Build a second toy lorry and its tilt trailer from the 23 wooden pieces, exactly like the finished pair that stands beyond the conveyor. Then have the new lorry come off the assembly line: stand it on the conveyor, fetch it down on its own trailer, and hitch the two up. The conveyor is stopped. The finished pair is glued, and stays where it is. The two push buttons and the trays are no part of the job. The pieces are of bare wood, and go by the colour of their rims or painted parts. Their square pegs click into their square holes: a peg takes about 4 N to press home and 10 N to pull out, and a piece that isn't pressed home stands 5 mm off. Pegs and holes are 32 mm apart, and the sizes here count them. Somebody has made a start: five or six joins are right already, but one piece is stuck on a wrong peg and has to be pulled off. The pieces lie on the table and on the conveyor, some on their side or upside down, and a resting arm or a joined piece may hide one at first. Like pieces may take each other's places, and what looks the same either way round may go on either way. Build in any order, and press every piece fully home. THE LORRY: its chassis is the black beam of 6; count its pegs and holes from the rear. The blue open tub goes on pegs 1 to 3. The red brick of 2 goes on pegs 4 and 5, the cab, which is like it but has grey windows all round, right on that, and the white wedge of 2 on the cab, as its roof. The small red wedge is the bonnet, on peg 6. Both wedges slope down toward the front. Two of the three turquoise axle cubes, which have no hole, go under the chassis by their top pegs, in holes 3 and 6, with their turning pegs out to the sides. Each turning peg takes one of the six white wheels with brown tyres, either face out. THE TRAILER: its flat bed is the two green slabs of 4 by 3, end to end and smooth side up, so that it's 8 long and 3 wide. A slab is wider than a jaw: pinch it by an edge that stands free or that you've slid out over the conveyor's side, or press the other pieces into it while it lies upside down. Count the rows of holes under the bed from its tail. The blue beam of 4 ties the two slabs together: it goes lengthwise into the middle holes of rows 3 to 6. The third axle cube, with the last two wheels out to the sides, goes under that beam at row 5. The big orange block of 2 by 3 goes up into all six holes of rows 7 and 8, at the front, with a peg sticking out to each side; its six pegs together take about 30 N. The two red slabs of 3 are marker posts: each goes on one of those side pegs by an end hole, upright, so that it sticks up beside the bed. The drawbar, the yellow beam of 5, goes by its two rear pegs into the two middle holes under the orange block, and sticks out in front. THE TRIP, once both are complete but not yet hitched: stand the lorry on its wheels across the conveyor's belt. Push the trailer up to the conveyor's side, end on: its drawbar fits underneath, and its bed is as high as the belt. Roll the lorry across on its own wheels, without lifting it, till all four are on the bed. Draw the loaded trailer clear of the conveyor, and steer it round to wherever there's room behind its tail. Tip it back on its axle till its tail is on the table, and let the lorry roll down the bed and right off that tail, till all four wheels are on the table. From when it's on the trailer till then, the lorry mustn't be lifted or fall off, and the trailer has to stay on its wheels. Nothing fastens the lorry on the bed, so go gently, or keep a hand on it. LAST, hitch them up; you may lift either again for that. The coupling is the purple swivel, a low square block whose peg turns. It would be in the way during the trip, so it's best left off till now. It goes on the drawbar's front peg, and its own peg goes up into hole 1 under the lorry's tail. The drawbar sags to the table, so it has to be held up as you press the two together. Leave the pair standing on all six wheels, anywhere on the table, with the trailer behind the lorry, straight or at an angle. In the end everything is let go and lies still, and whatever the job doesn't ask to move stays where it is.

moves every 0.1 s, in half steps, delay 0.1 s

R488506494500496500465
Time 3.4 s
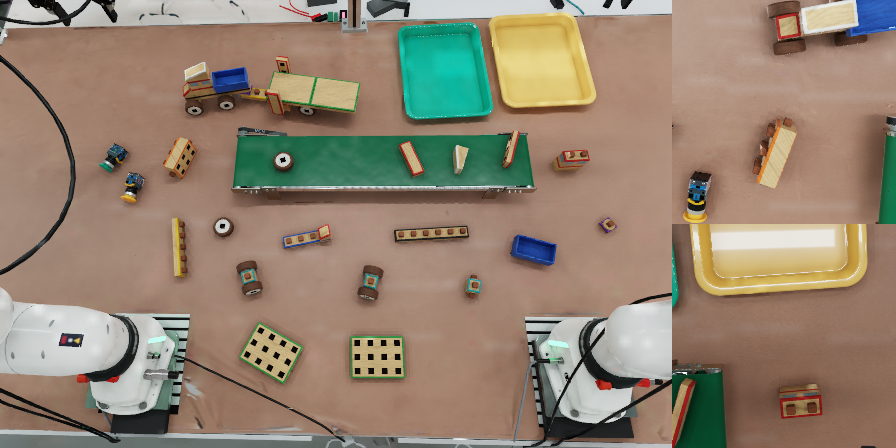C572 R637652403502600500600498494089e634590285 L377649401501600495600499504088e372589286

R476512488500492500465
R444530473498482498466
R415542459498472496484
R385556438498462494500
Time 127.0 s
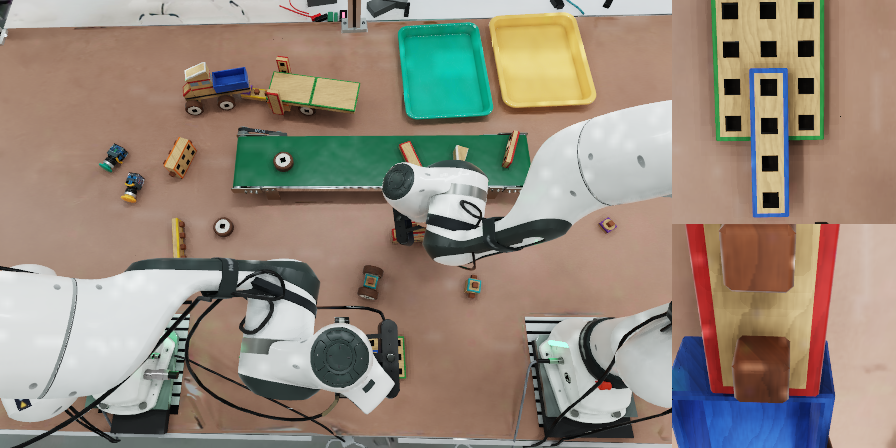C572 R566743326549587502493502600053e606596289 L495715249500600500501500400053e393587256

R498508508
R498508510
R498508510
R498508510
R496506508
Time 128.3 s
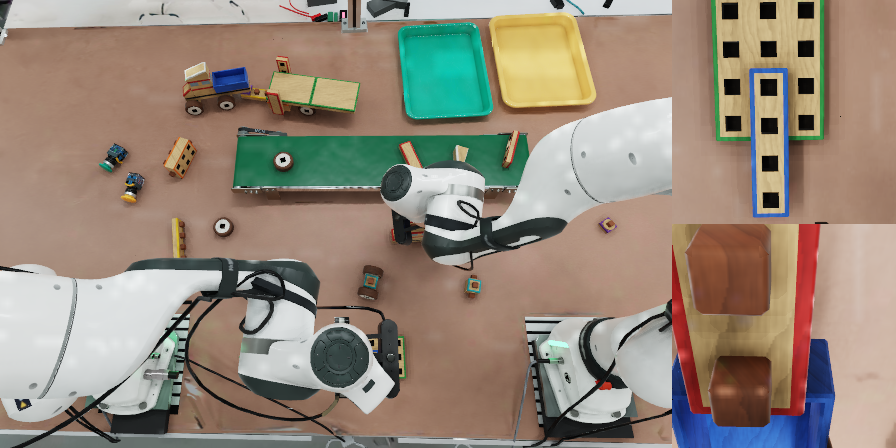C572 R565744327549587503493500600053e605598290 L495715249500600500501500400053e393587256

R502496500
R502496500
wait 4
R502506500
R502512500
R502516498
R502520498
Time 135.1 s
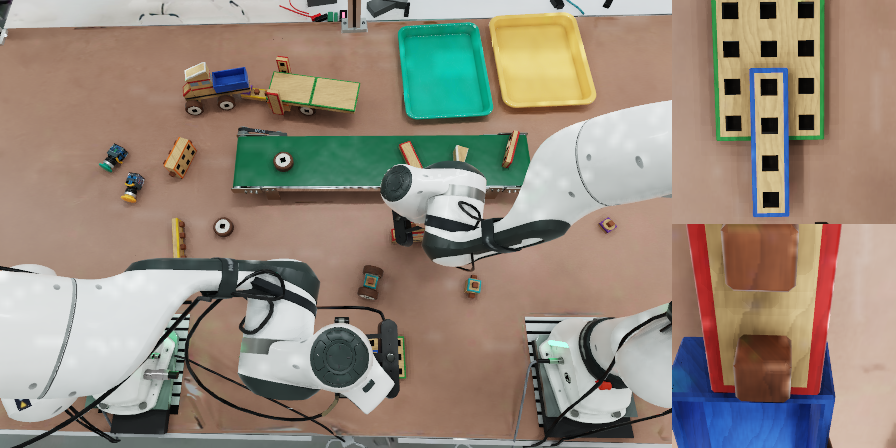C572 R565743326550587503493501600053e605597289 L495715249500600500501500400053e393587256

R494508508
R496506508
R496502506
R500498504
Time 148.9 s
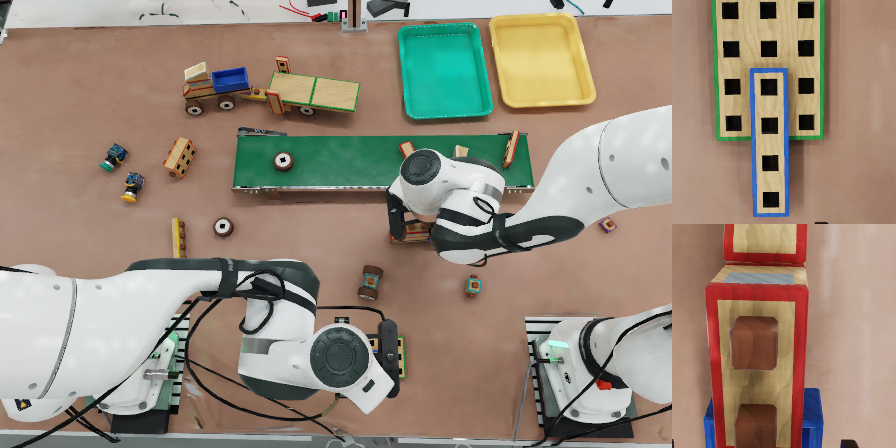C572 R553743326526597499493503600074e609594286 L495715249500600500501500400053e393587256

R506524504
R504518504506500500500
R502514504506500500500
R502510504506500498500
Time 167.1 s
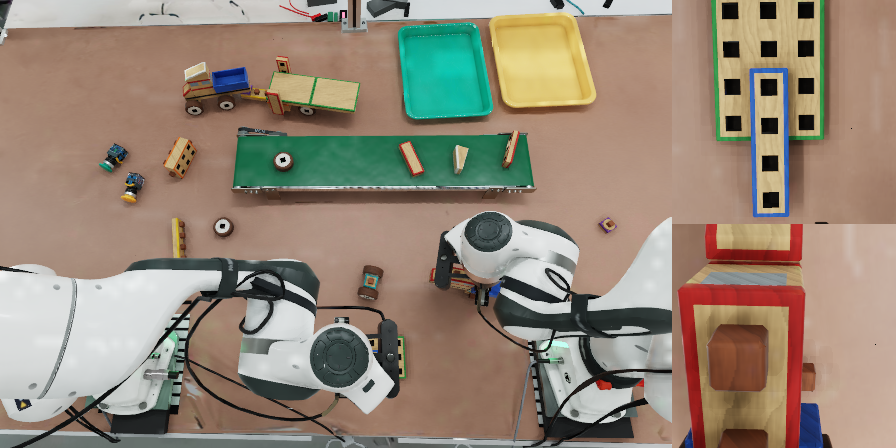C572 R577739291525597494521501598053e629584260 L495715249500600500501500400053e393587256

R508516494
R508514496
R508512496
R508508498
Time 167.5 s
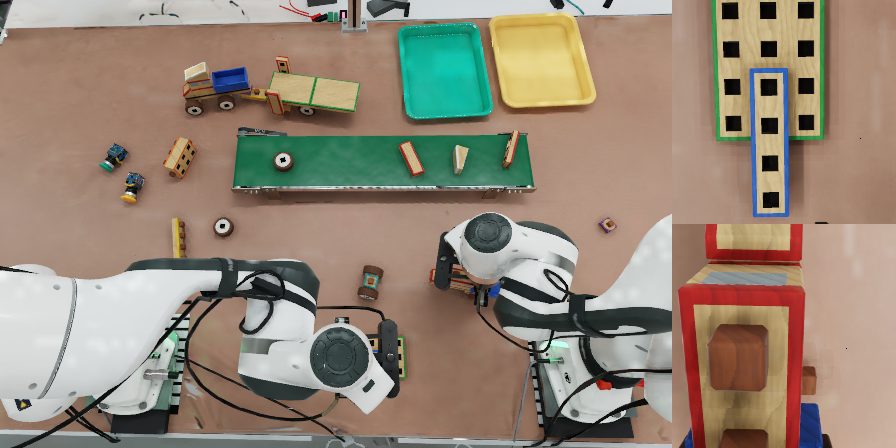C572 R577740291525597494521501598053e628585261 L495715249500600500501500400053e393587256

R506508498
R504506500
R504506500502498502490
R504506500
R504506500
R504506500
R504506500
R504506500
R504506500
R504506500
R504506500
R504506500
R504506500
R504506500
R504506500
R504506500
R504504500 L496500514500496500521
R502502500 L492502528500492500521
R502494500500500500490 L479504568500482500519
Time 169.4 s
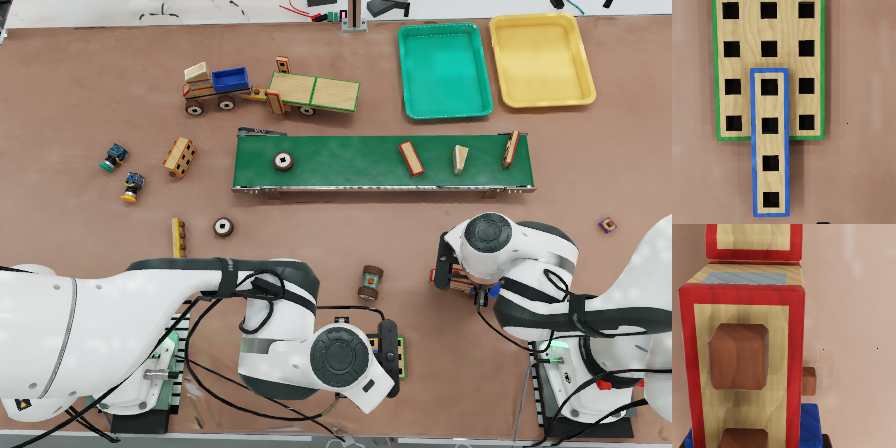C572 R576740291525597494521501598053e628585261 L495715250500600500501500400068e392587256

R502486498 L469504602502474500505
R500466498 L454506639502464500500
R500448498 L446504661502458500500
R502432498 L440506671500454498500
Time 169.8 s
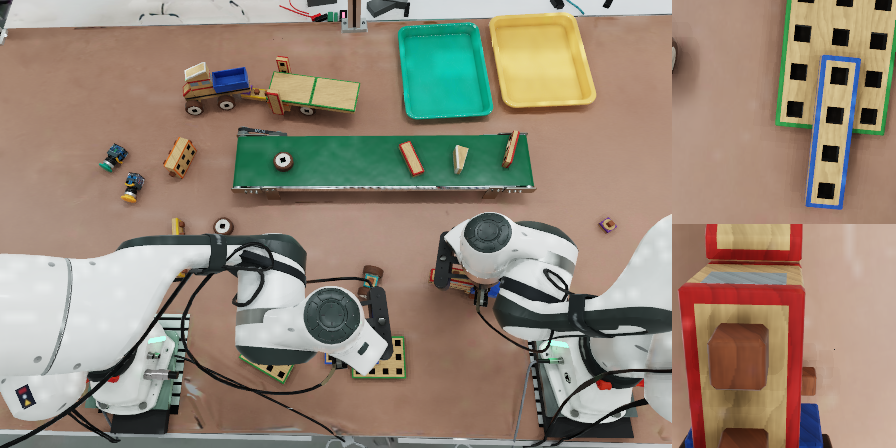C572 R576739291525597494521501598053e628585260 L491717265499600500514500401074e391586258

R502420496 L440506673500454498500
R504424492 L440506671500454498500
R504432490 L442508667502454500500
R506450486 L444508665500456500500
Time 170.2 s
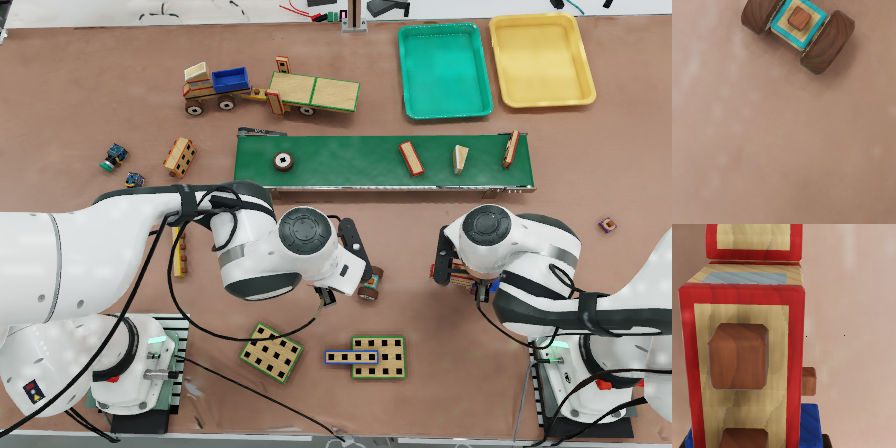C572 R576732292526596494521500598053e633584258 L481718292499600500538500408074e388586261

R506464486 L446510665500454500500
R508474484 L448512669500454500500
R508480484 L452516671500454500500
R508480484 L460520675500454502500
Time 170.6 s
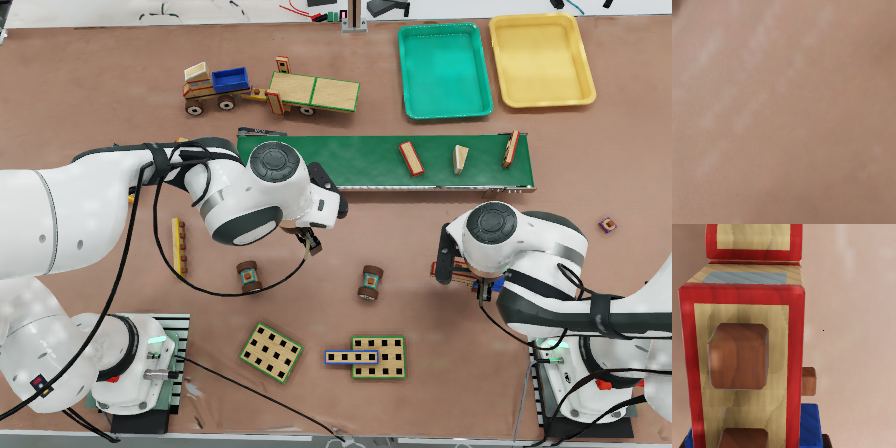C572 R575730292526597495521499598053e637584256 L470718318500600500559500419074e386586265

R508480484 L466526680500454504500
R506482486 L470532684500452504500
R504484490 L468536686498450506500
R502488494 L470536676498454506500
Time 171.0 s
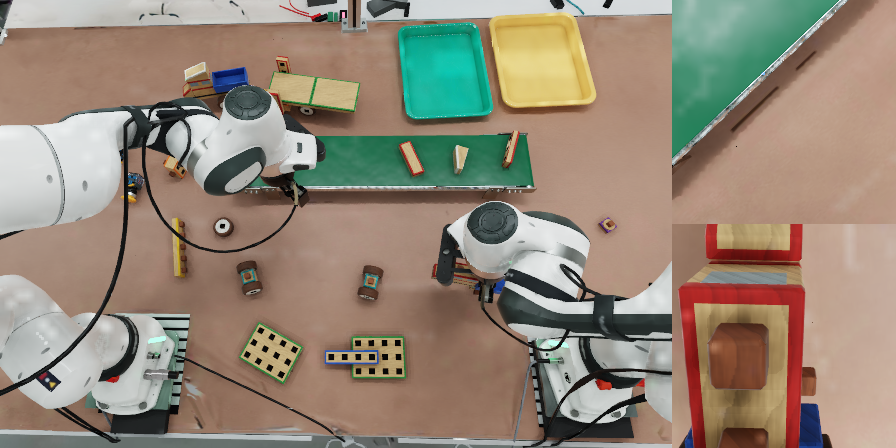C572 R576728291526596494522501598053e639585255 L461718347502600501577499437074e388588275

R502494498 L470534664498458508500
L480530626498466508500
L489528592496474510500
R498504502 L499524554496482508500
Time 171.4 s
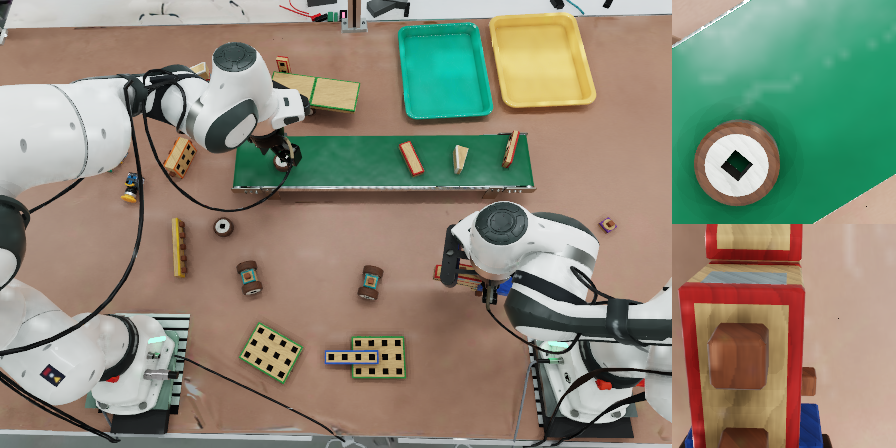C572 R577727290524597494521501598053e642585253 L456720365502600501586499450074e391591283

R498504502 L506520530496490508500
R498504502 L506518518498492508500
R498504502 L504516512498494508500
R498504502 L504516512498494508500
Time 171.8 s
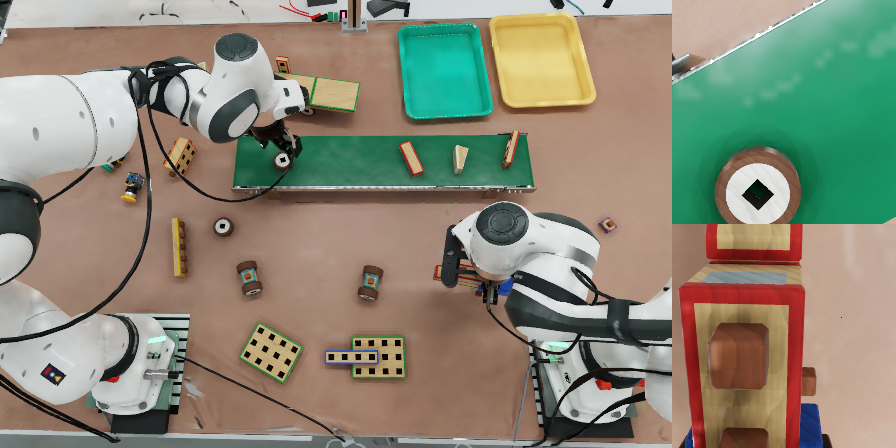C572 R577727290524597494521501598053e642585253 L456720369502600501588499453074e392593287

R498504502 L504516512498494508500
R498504502 L504516512498496508500
R498504502 L502514512500498506500
R498504504 L502510508
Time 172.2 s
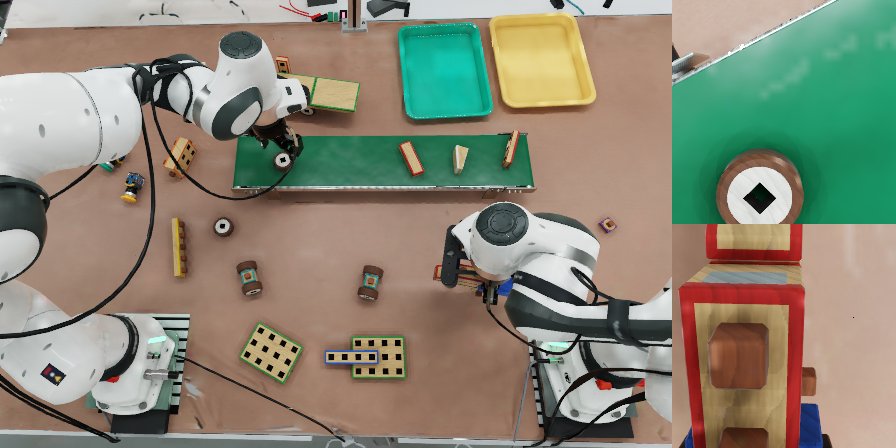C572 R577727290524597494521501598053e642585253 L456722370500600500589500455074e393594288

R498504504 L502504502
R498504504
R498504504 L496494498
R498502504 L496494498
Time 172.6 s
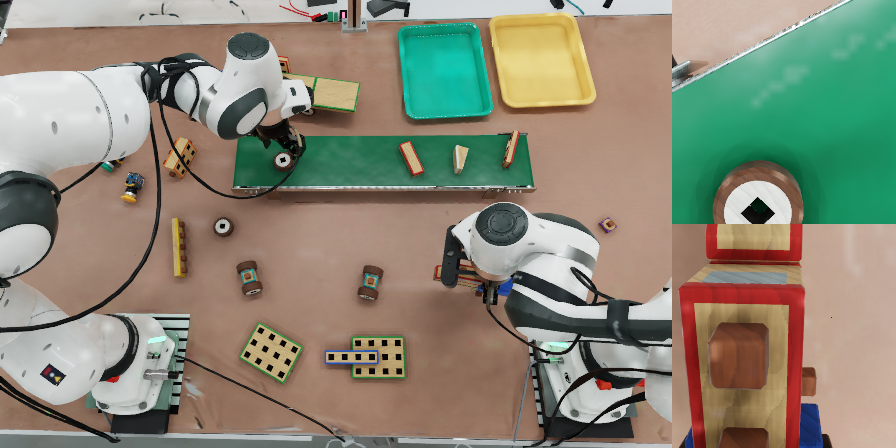C572 R577727290525597494521501598053e642585253 L457723371499600500589501455074e395595290

R496502504 L494494498
R496500504 L494494498
R496500504 L496494496
L496494496
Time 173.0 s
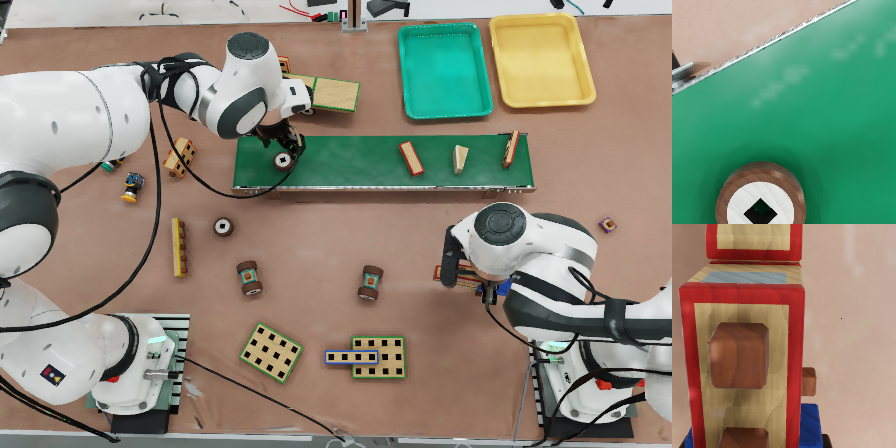C572 R577727290525597494521501598053e641585254 L456723371499600500590501455074e395595290

L498494496
L498494496
L496496496
L496498496
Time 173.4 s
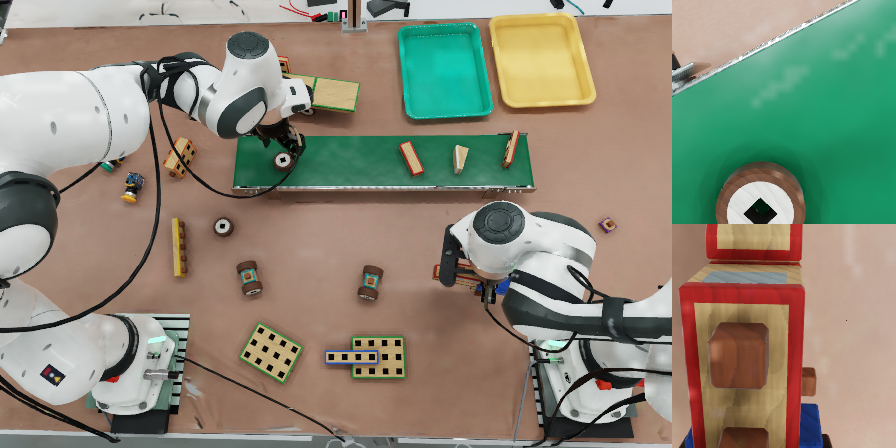C572 R576727291525597494521501598053e641585254 L456723371499600500589501455074e395595290

L496500496
L496502496
L496502494
L498502496
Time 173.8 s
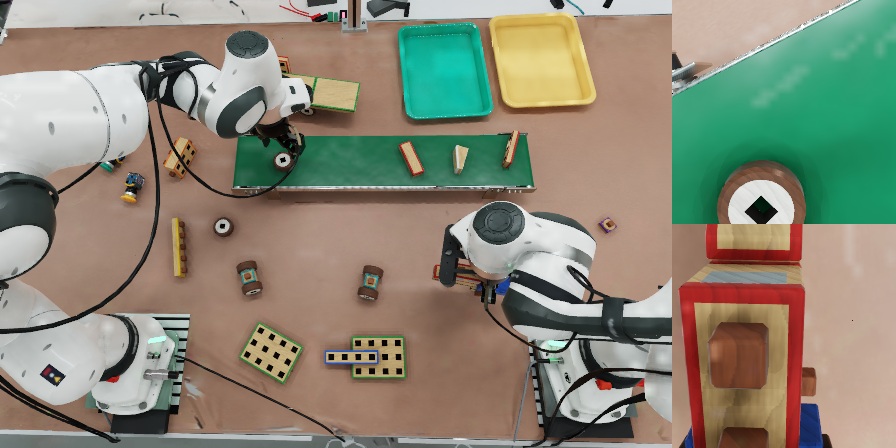C572 R576727291525597494521501598053e641585254 L456722371499600500590501455074e395595289

hold
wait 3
L500508500
L500514500
L500530502
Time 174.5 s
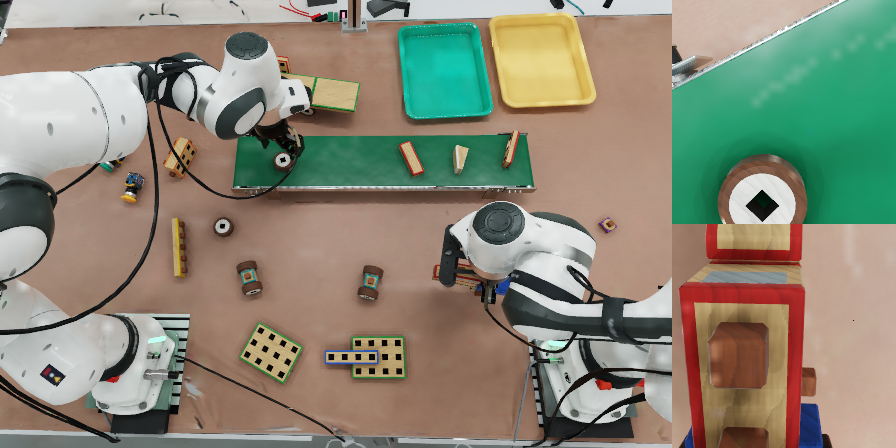C572 R576727291525597494521501598053e641585254 L456723370498600499589501455074e394595289

L502544504500502500500
L502556506
L504568510
L508570512
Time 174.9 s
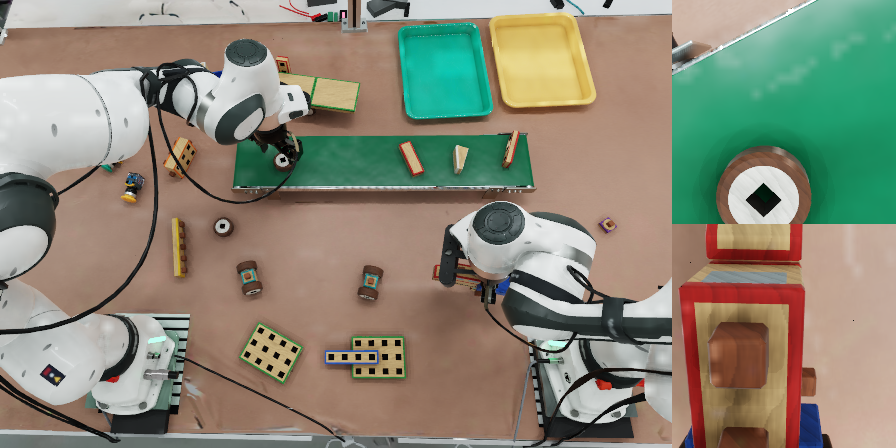C572 R576727291525597494521501598053e641585254 L454726369498600499589501455074e395595290

L510568514
L510556516
L510546516
L510536516
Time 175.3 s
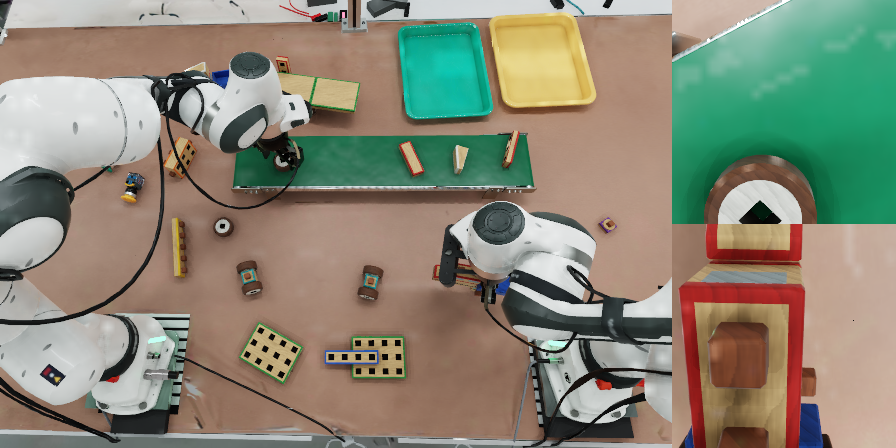C572 R576727291525597494521501598053e641585254 L454733368498600499589501455074e397597292

L510528516
L510522516
L510520516
L510520516
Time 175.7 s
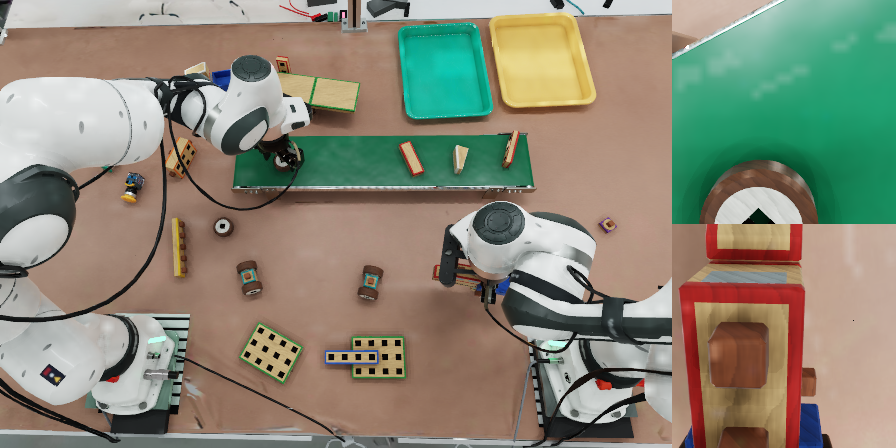C572 R576727291525597494521501598053e641585254 L454735368498600499589501455074e397598293

L508518514
L508514512
L508508512
L506502510
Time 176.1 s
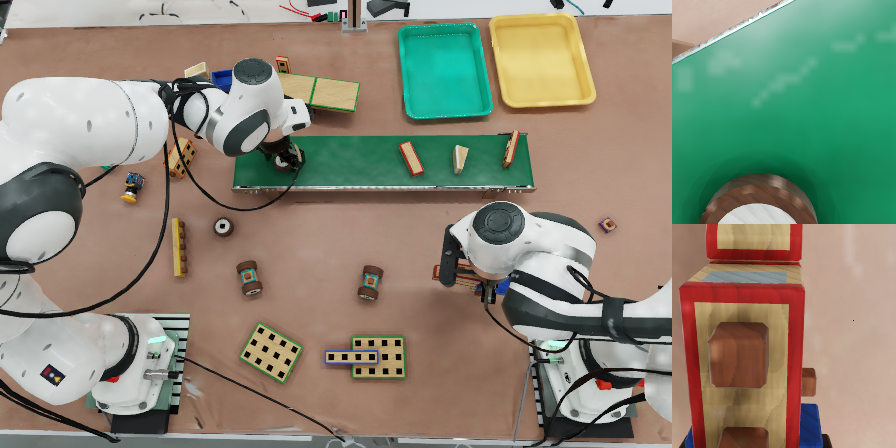C572 R576727291525597494521501598053e641585254 L455737369498600499589501455074e398599295

L504498506
L500496502
L498496498
L498496496
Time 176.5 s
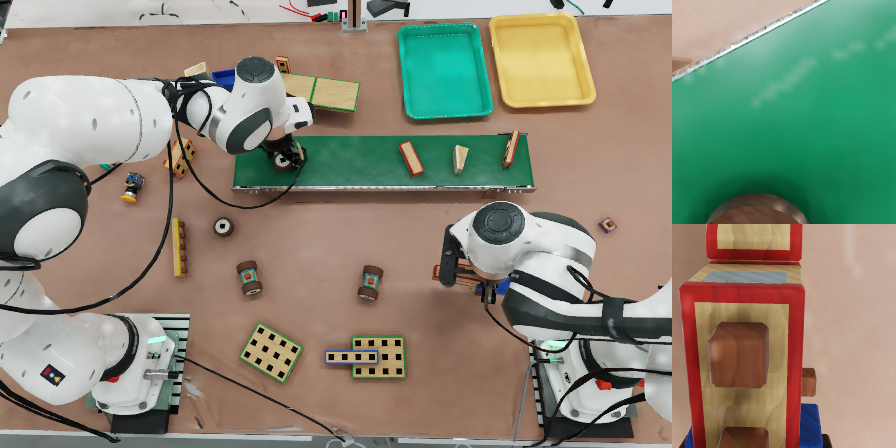C572 R576727291525597494521501598053e641585254 L456738371498600500589501455074e399600296

L496498496
L496498496
L496498496
L496498496
L496498494
L498498496
L498496496
L498496498
L498496498
R494494502504498502490 L500496498500502498460
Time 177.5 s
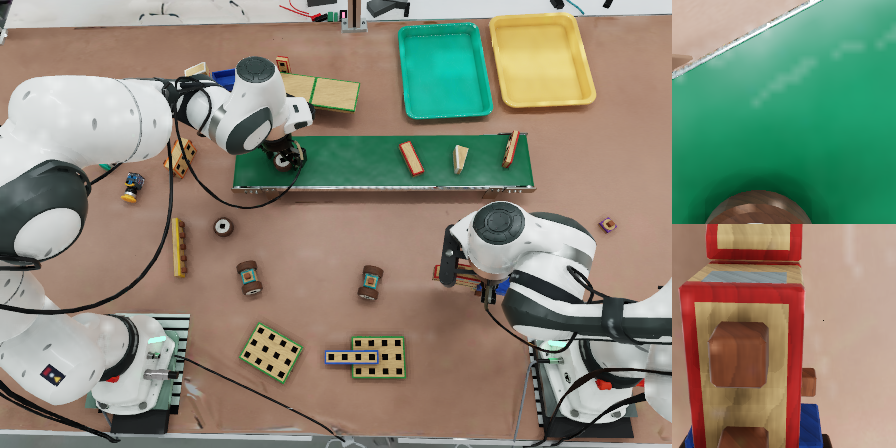C572 R576727290525597494521501598053e640585254 L456738371498600499589501455074e399600296

R486490502506496502490 L500496498500502498460
R466478504512488506490 L500496498500500498460
R450466507518482508490 L500496498500500498460
R428450511526476512490 L500496498500500498460
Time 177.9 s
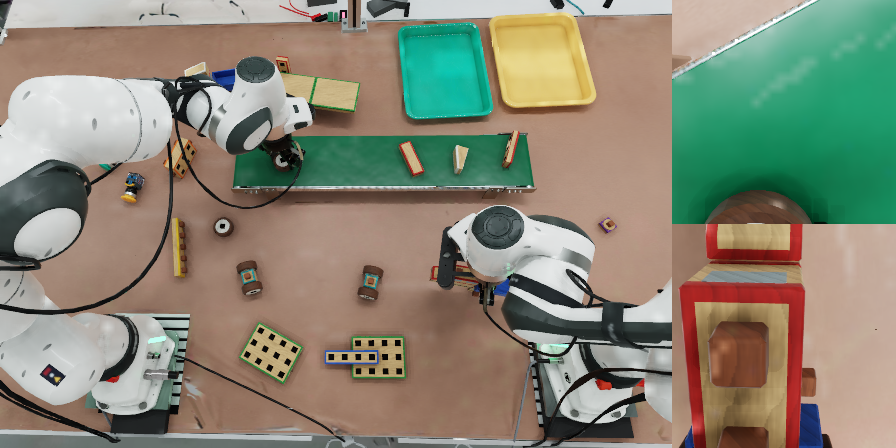C572 R574727290523597496518499598053e641585253 L456738371498600499589501454052e399600296

R412438515534470514490 L500494498500500498460
R404432515536468516490 L500486498500500500460
R400430513538466517490 L498480496
R400430513536466516490 L500460492498498500490
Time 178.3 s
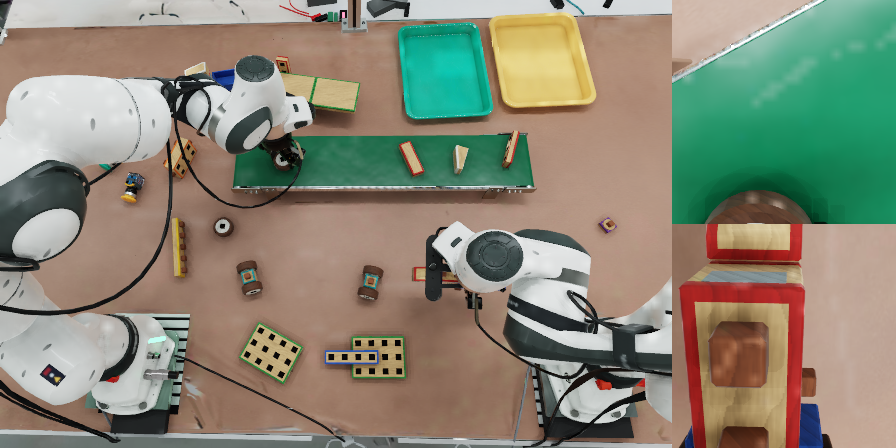C572 R560719292514598515502484599053e642585250 L456736371498600500589501454052e398599295

R400430513536466516490 L502444488
R398430513536466516490 L516424466490494496490
R398430513536466516490 L531410446484490494490
R396430511536466516490 L553404413472484490490
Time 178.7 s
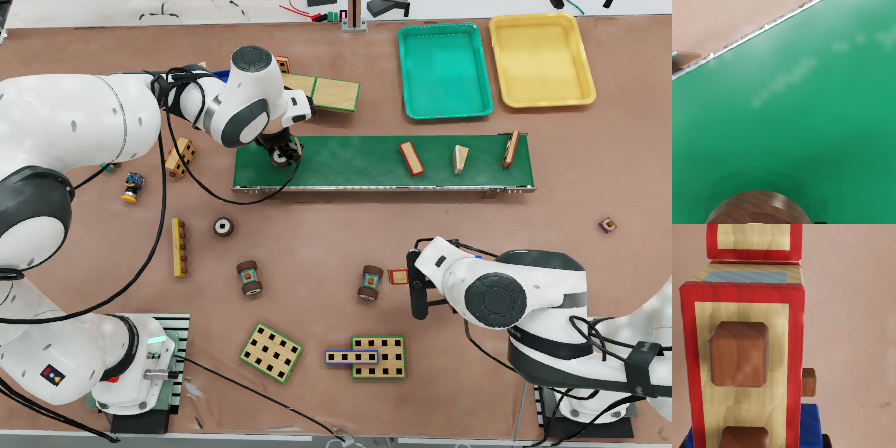C572 R548711293504595531489469594053e643585247 L456729369498600498589500455052e396597291

R396430513536468516490 L569402393464478488490
R396432513536468516490 L580404379460474487490
R394432517536468516490 L584408375458472487490
R392434517534468516490 L586410373456470487490
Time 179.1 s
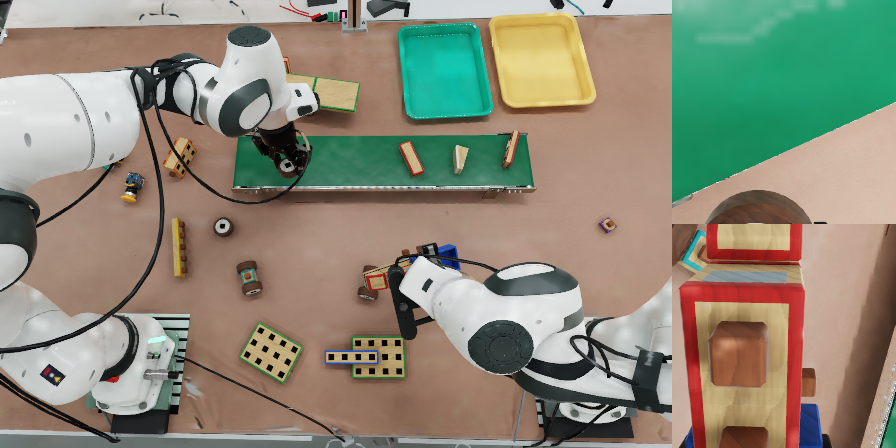C572 R534702294489588547476452584053e642585245 L465714352505598480592488463052e393592284

R390438517534468516490 L588410373454468487490
R394446513530470516490 L588408375454468487490
R398454511526472514490 L588408375454468489490
R416468507518480510490 L586406375454468489490
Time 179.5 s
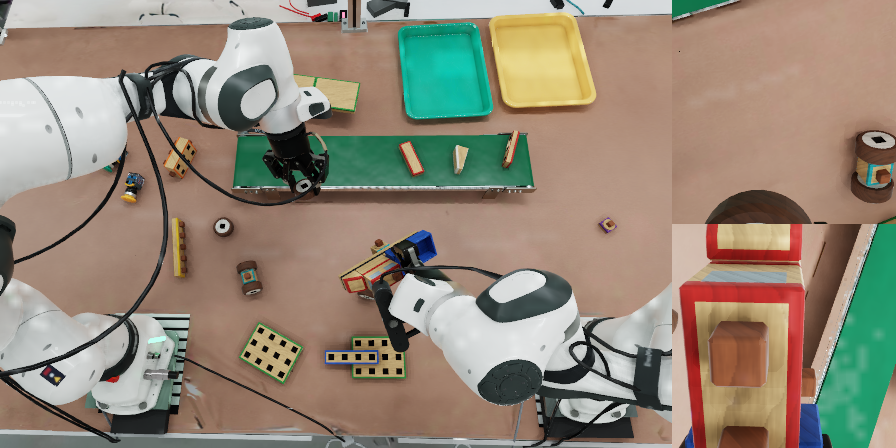C572 R521692296473576559468435569053e641586243 L477700332516590460594474479052e391590279

R430480505512484506490 L586406375454468489490
R448490503506490504490 L580414387458470491490
R458496503502494504490 L571422397462474493490
R466500502 L553444423472478496490
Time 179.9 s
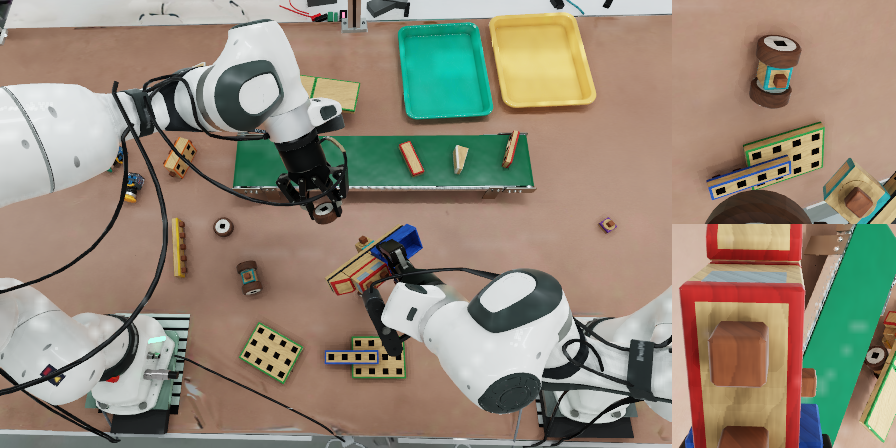C572 R515689296467571562465430562053e639585243 L489685313528578443594465498052e389588275

R468500502 L537460442478482500490
R470500502 L520480466486486502490
R470498502 L510490480490488502490
R474500502 L508496490494490502490
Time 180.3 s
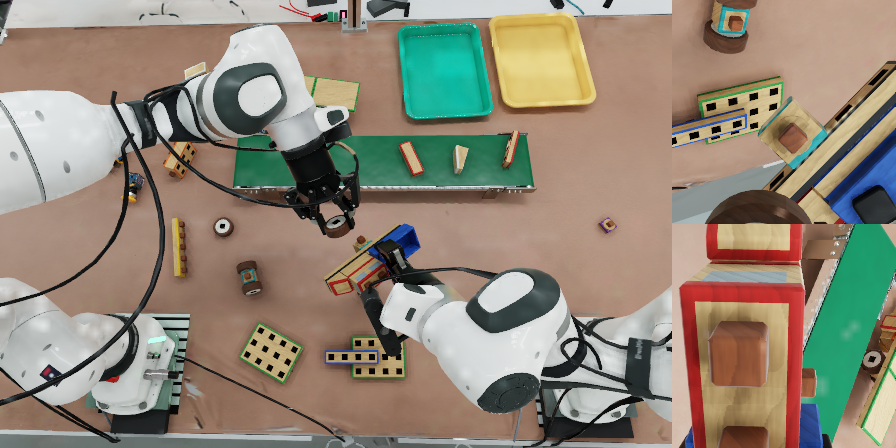C572 R514688297466571562465429561053e638585244 L494679305533571438593463506052e388588273

R480502502 L506498492494492504490
R488502502 L506498494496492504490
R496502502 L506498494496492504490
L506498494496492502490
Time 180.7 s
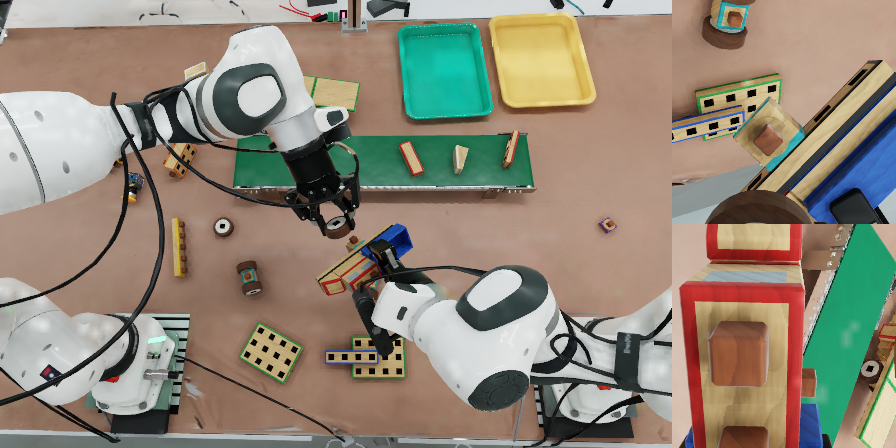C572 R511689297465571561465430562053e635585245 L495679305533571438593464508052e388588273

R506496500 L504500494
R506496500 L502502496
R506496500 L502502500
R506496500 L504502502
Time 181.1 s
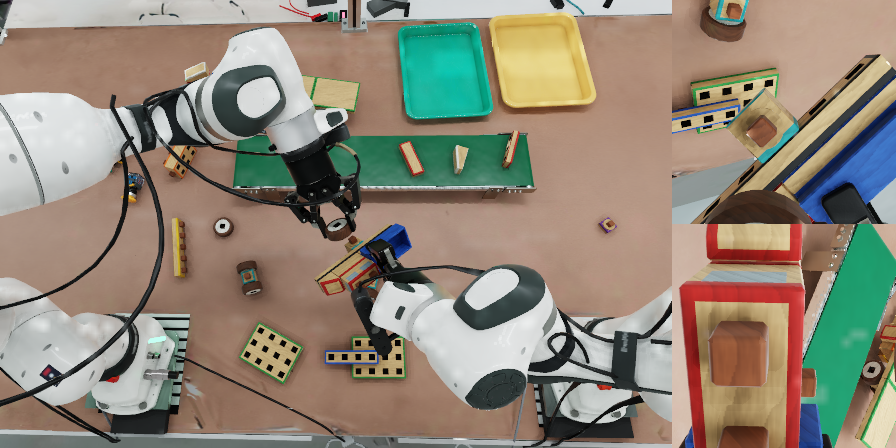C572 R510689297465571561465430562053e634585246 L495679303534570437593465511052e388588273

R506496500 L504502504
R506496500 L504502504
R506496500
R506496498
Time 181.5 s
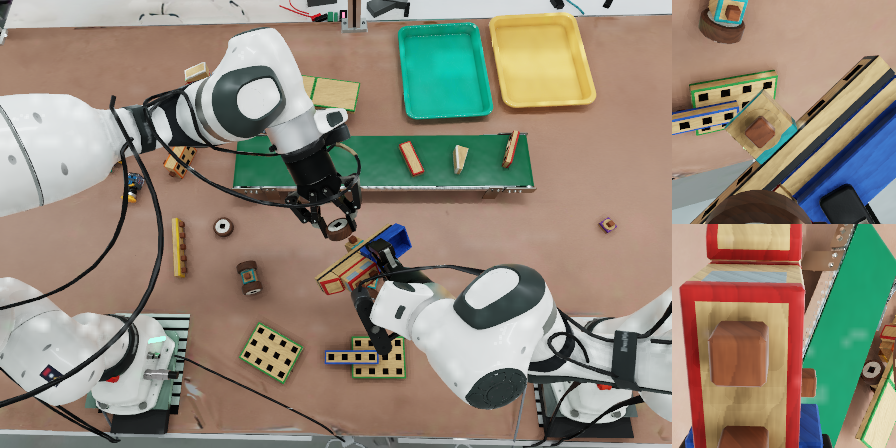C572 R510689297465571561465430562053e634585246 L495679304534570438593464511052e388587273

R506496498
R506496498
R506496498 L502504502
R506496498 L502508504
R506496498 L506520508
R504498498 L510532512500502500490
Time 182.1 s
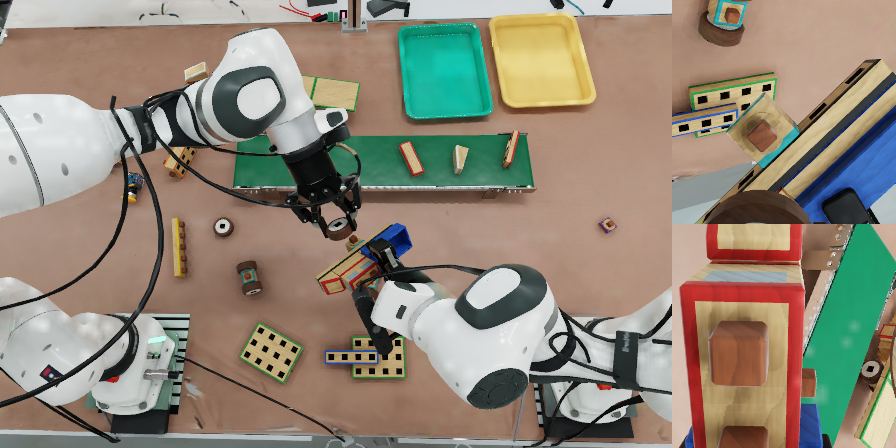C572 R511689297465571561465430562053e635585246 L495679304535570438593464512052e388588273

L514544518
L520556522500506498490
L522560522500508498490
L524560520500508498490
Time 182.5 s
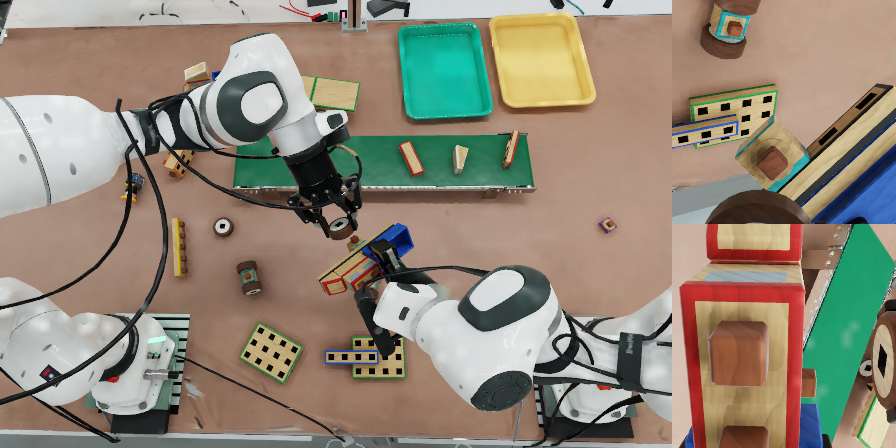C572 R511689297465571562465429561053e636585245 L496683305535571439593465513052e389588274

L522550514500508498490
L522538510500508496490
L520526506500510496490
L520520504500508496490
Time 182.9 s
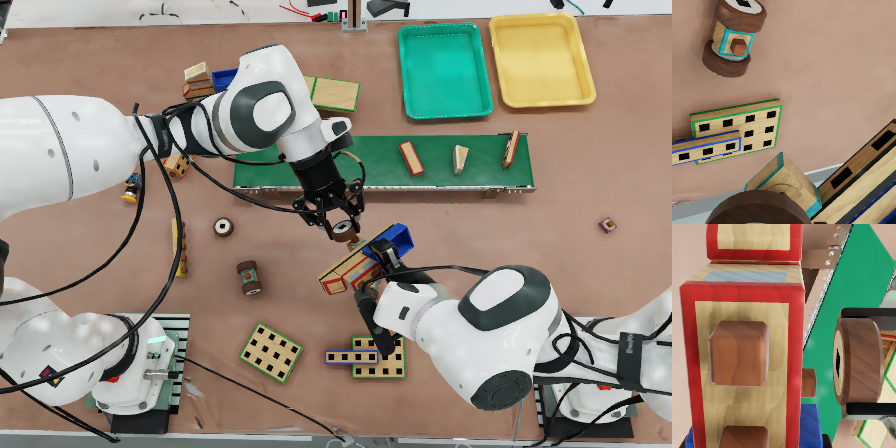C572 R511689297465571562465429561053e636585245 L497690306535571439593465513052e392589277

L518516504500508496490
L518516506500508496490
L516514506500508496490
L516514508500508496490
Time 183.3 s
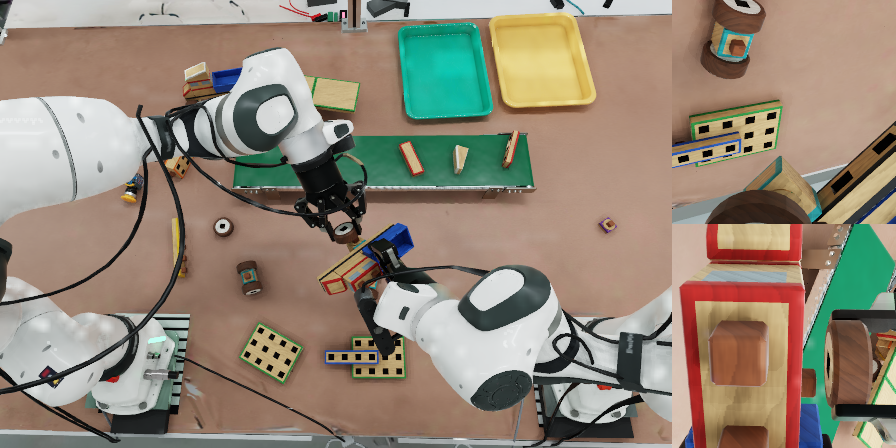C572 R511689297465571562465429561053e636585245 L498690305535571439593465512052e392590277

L514514508500508496490
L514512508500508496490
L514510508500506496490
L512508510
L506504508
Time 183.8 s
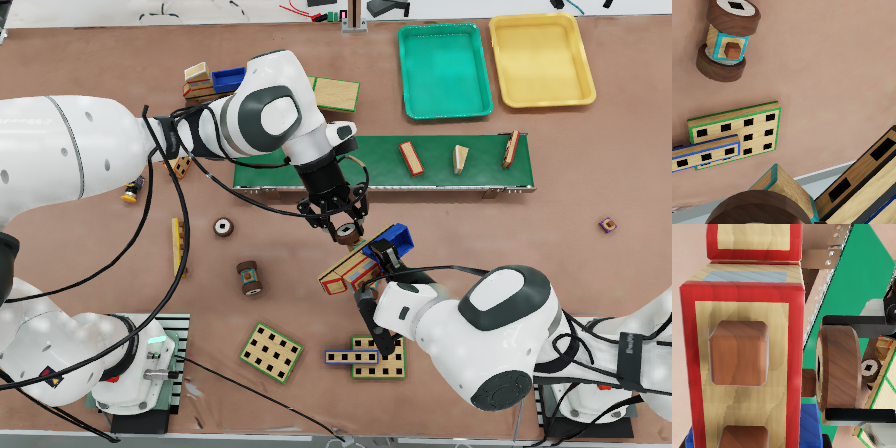C572 R511689297465571562465429561053e636585245 L499692306534571438593464510052e393590278

L502500506
L496498502
L494496500
L492496498
